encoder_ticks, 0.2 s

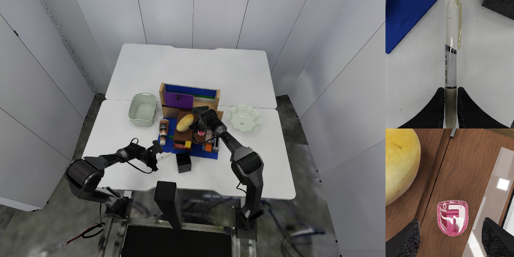R joints 34 112 -96 -7 60 20, 392 -62 178, 33 10 -94, 28 -96 0, 56. L joints -29 83 -34 -8 30 28, 220 171 72, 17 -19 -97, -75 -66 0, 10. Camera -158 -44 1065, 52 3 -85, 9 -100 3
2438,3321,958,1971,2735,2280,56,1717,2995,1660,1953,2384,2364,10

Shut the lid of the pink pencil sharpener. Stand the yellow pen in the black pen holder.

2437,3322,961,1970,2731,2280,57,1717,2995,1659,1953,2386,2364,0
